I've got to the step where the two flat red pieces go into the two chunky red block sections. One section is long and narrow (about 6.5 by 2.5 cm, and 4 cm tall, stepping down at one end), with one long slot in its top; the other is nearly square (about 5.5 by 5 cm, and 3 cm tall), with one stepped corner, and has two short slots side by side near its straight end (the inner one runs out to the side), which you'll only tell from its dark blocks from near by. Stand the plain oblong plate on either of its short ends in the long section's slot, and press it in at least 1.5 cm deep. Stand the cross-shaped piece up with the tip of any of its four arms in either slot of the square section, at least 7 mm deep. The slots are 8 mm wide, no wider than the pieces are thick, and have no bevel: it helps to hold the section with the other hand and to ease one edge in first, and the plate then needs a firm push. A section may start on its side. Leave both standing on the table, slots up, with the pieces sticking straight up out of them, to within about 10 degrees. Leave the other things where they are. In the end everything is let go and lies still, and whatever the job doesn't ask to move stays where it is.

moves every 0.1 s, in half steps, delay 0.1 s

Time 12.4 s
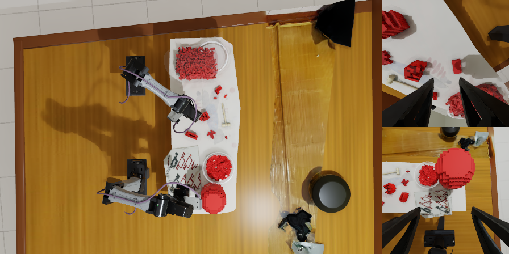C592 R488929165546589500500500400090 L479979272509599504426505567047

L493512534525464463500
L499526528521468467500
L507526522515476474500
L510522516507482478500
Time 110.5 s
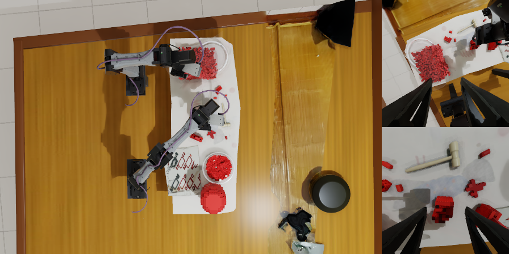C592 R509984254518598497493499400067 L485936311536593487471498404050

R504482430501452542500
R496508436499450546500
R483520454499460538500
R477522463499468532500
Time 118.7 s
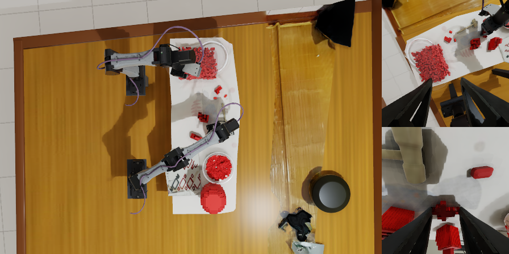C592 R514998237485599497523500403046 L485936311536593487471498404050

R498500498
R498502498
R498482500500500498490
R496460502500502496490
R496450506505506480490
R496440508509512466490
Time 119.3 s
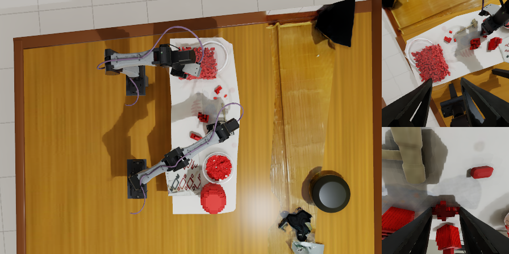C592 R514998237485599497523500403046 L485936311536593487471498404050

R498430514513514450490
R523422531516516436490
R535424541516516428490
R539430543516516428490
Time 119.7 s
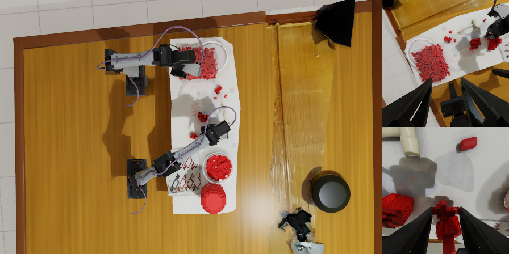C592 R508993235499600500516500401046 L485936311536593487471498404050

R537434537514518428490
R535430535514518428490
R535426537512520426490
R535422539512520424490
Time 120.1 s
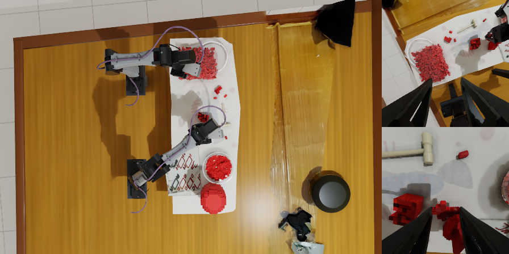C592 R507989238528596502509499400046 L485936311536593487471498404050

R535420539512520424490
R531418537512522424490
R529416535510522424490
R527414535510522424490
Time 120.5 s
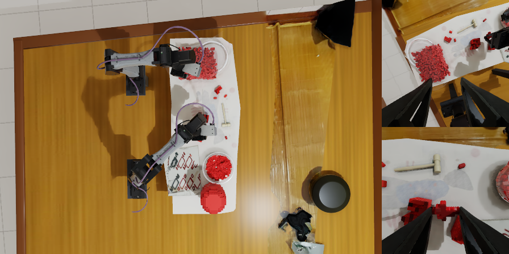C592 R506985243554584500503498400046 L485936311536593487471498404050

R523414533510522424490
R521414531510524422490
R517414532508524422490
R515414534508524422490
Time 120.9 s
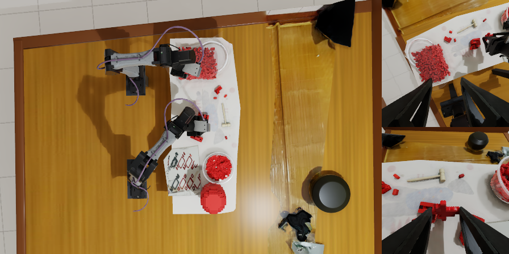C592 R505982247573569496498496400046 L485936311536593487471498404050

R509430534508522436490
R503454530507520450490
R499468524505516464490
R499470518507514472490
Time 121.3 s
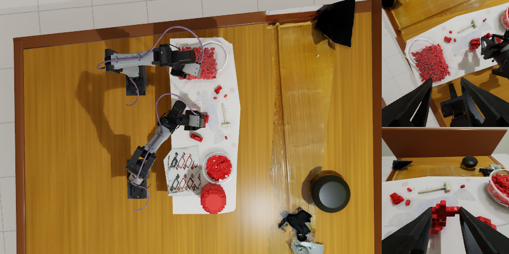C592 R504978253587548491492497400046 L485936311536593487471498404050

R502472514507512478490
R504474512509510482490
R506480512510508484490
R504482514510506484490
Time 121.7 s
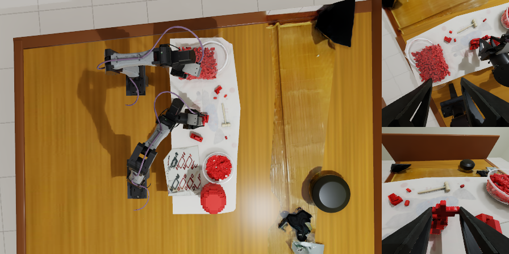C592 R503980253589545489490497401046 L485936311536593487471498404050

R502484516510504486490
R502484514508504486490
R502482510506504488490
R502480508506504488490
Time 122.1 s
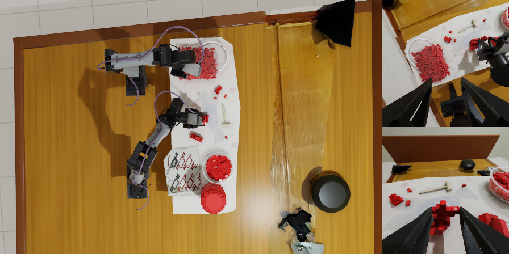C592 R504981254589544490489498401046 L485936311536593487471498404050

R502476508506504488490
R500476506506504488490
R500478506504506488490
R500478506504504488490
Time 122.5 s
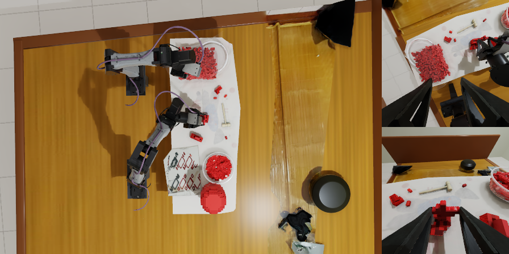C592 R504981255589544490489499401046 L485936311536593487471498404050

R500478506504504490490
R502476506504504490490
R502476506504504490490
R502476506504504490490
R502476506504504490490
R500476506504504490490
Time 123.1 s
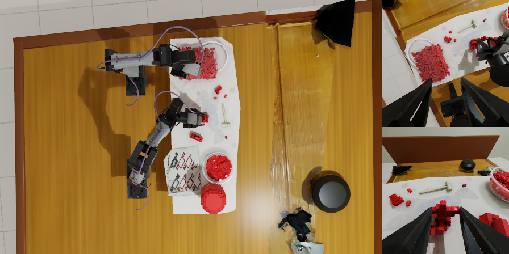C592 R504981255590543489489499401046 L485936311536593487471498404050

R502478506506504490490
R502480506506502492490
R504482506506502494490
R502484504504502494490
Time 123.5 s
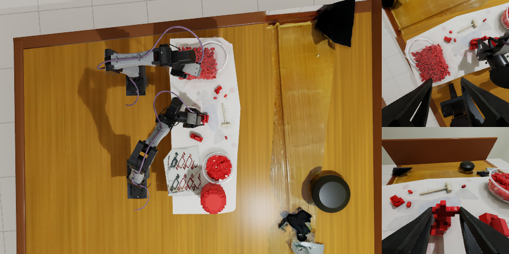C592 R503980255590541489488499401046 L485936311536593487471498404050

R502484504504502494490
R502484504504502494490
R502486504504502494490
R502486504504502496490
R502486506504502496490
R502486506504502496490
R502486504
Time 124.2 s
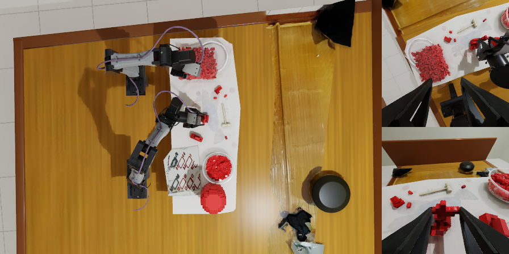C592 R504980255591541489488500401046 L485936311536593487471498404050

R502486504
R502486506
R508486504
R514484504506502498490
R514484504
R514488506504502498490
R518496503
R518500501502504500490
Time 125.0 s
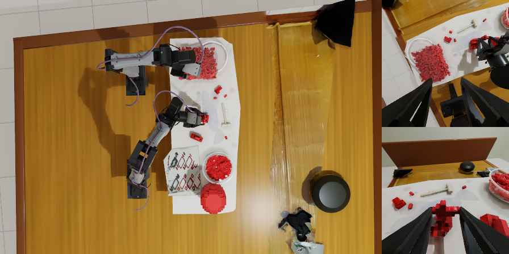C592 R504979255591541489487501401046 L485936311536593487471498404050

R516506500
R514506502500502500490
R510502502
R510498504
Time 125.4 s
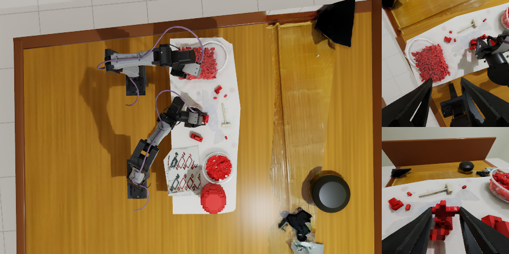C592 R505981255590541487486499401046 L485936311536593487471498404050

R510492504
R510492504
R510492502
R510492502
R510492502
R508492504
R508492504
R508494504
R506494502
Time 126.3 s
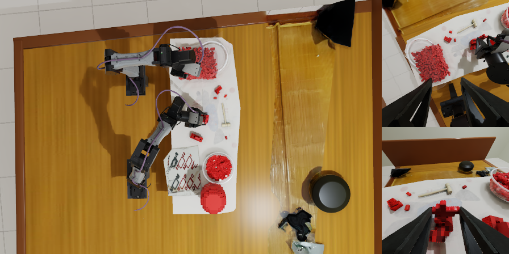C592 R506981255590541487486500401046 L485936311536593487471498404050

R506496502
R506496504
R506496502
R506494502
R506494502
R506494504
R506494504
R506494504
R506494502
R506494502
R504496502
R504496504
R504496504
R504496504
R504496504
R504496504
R504504500500500502490
R506510498498502504490
R506516498
R502518498
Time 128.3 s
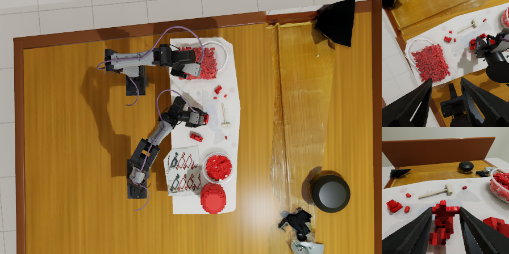C592 R507981255590541486485500401046 L485936311536593487471498404050

R496524498498500504490
R494526498496498504490
R494522498
R492520498498498506490
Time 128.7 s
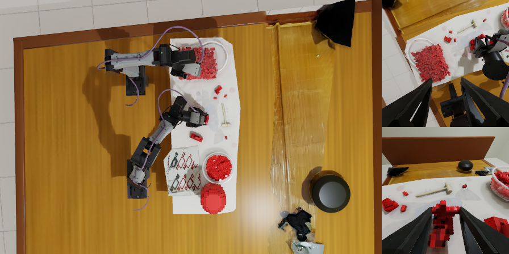C592 R507984255590542485485497401046 L485936311536593487471498404050

R490520498498496506490
R490522498498496508490
R490524498498496508490
R490524498498496508490
R492522498498496508490
R494524496498496508490
R496524496498496508490
R500522496498496508490
R500520496496496506490
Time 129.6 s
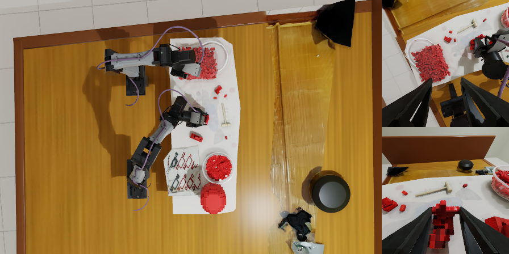C592 R507984255589542485485498401046 L485936311536593487471498404050

R502518496496496506490
R502518496496498506490
R500518496496498506490
R500518496496498506490
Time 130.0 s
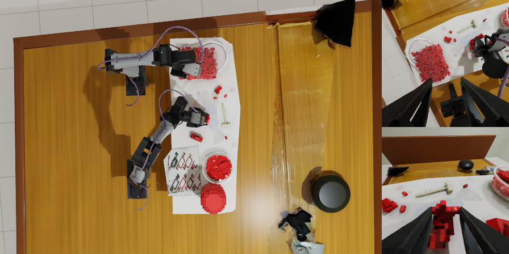C592 R508984255590542486485499401046 L485936311536593487471498404050

R498518496496498506490
R498518496496498506490
R498518496496498506490
R498518496496498506490
R498518496496498506490
R498518496496498506490
R498518496496498506490
R496516496496498506490
R496516496496496506490
R496516496496496506490
R496516496496498506490
R494516494496498506490
